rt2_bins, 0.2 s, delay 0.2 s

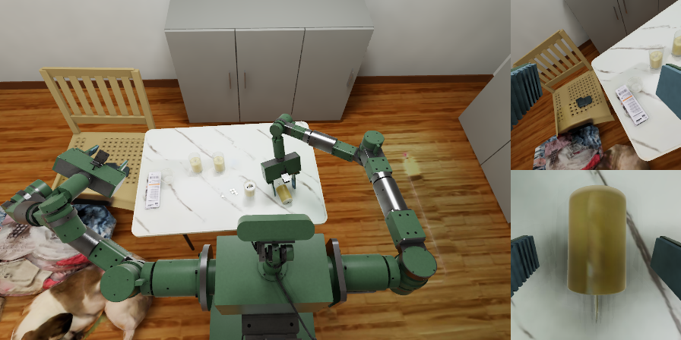R 418 -97 51, -41 -15 -90, -35 94 0, 85. L 337 464 440, 81 -2 -59, -33 -84 -43, 86. Camera -178 49 1212, 51 -2 -86, -3 -100 1

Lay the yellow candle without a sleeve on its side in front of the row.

0 132 128 148 128 128 128 1 128 128 128 128 128 128 0
